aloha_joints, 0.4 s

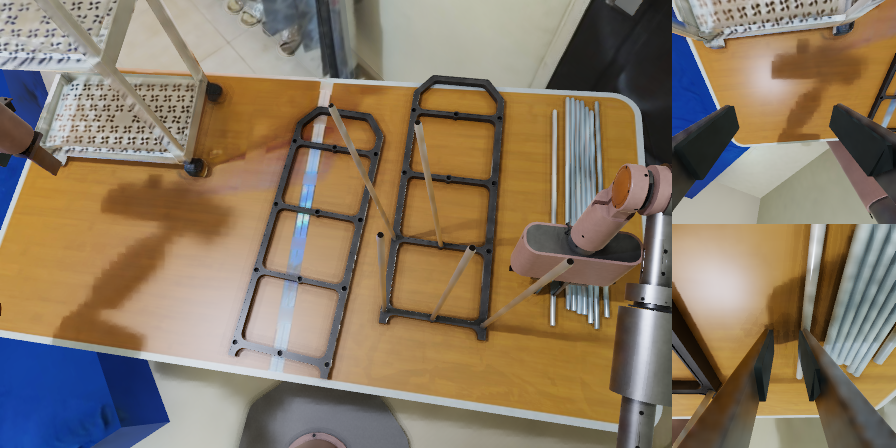R joints 128 -79 -96 -66 12 113 -2, 455 -376 21, -15 -1 -99, 4 -100 0, 20. L joints -120 -86 103 -112 -16 139 -21, 450 407 233, 0 0 -100, -1 -100 0, 78. Camera 241 -158 797, 31 17 -93, 20 -97 -10
[-2.090, -1.502, 1.798, -1.957, -0.271, 2.432, -0.364, 1.00, 2.243, -1.378, -1.670, -1.155, 0.206, 1.964, -0.032, 0.26]

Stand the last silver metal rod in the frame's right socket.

[-2.090, -1.502, 1.798, -1.957, -0.271, 2.432, -0.364, 1.00, 2.246, -1.353, -1.658, -1.160, 0.218, 1.975, -0.053, 0.25]
